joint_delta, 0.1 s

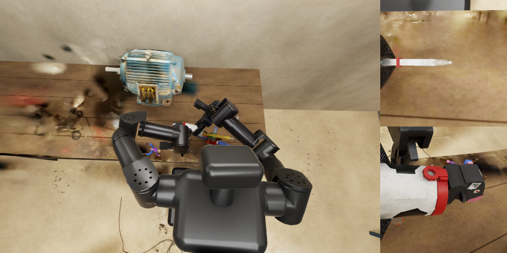R joints -38 -10 53 -93 9 77 78, 326 85 166, -35 53 -77, 85 -16 -50, 64. L joints -66 39 -110 -120 -113 -71 -18, 211 150 40, 1 -2 -100, 100 5 0, 8. Camera 50 92 1179, 29 2 -96, 8 -100 0

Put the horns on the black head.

R500500500500500500500459 L466640519407556540428492
